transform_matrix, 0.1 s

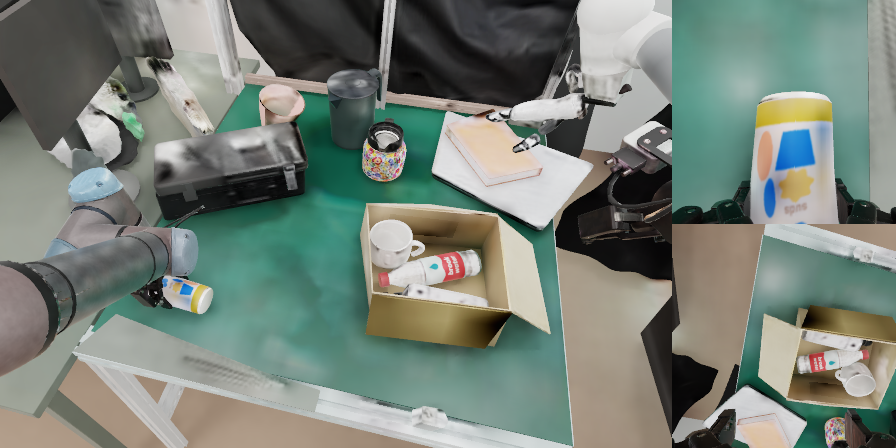R 375 -357 433, 49 1 -87, -1 100 0, 87. L 537 345 38, -7 -20 -98, -96 29 1, 65. Camera 0 -1 892, 65 0 -76, 0 -100 0
right matrix: -0.872 -0.011 0.489 0.375 -0.009 1.000 0.008 -0.357 -0.490 0.003 -0.872 0.433; gripper: 0.087
left matrix: -0.278 -0.958 -0.065 0.537 -0.938 0.286 -0.198 0.345 0.209 0.006 -0.978 0.038; gripper: 0.065

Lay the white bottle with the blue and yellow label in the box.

left matrix: -0.279 -0.958 -0.059 0.539 -0.938 0.285 -0.199 0.345 0.207 0.000 -0.978 0.060; gripper: 0.025
